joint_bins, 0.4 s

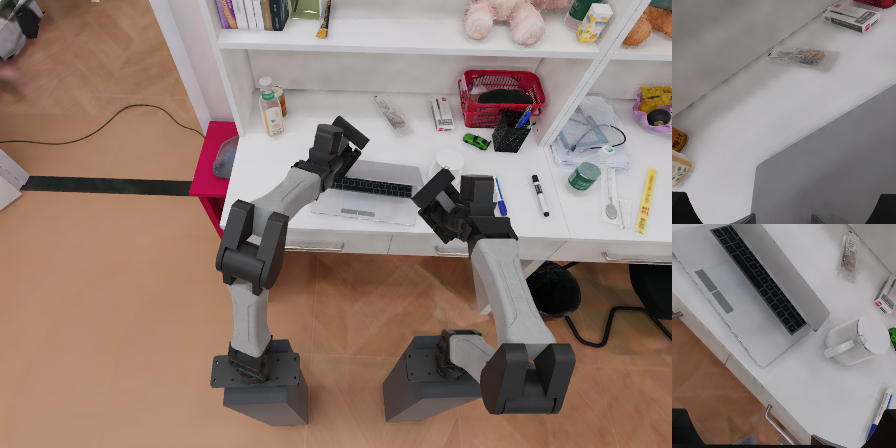R joints -2 63 52 -37 -10 -43, 296 -233 169, 68 16 -72, 57 -74 37, 46. L joints -23 111 82 -4 -2 23, 503 33 145, 78 -29 -55, -54 -77 -35, 46. Camera -170 47 959, 51 -2 -86, -3 -100 0

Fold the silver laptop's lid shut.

124 119 113 130 119 92 159 124 124 81 172 136 179 158
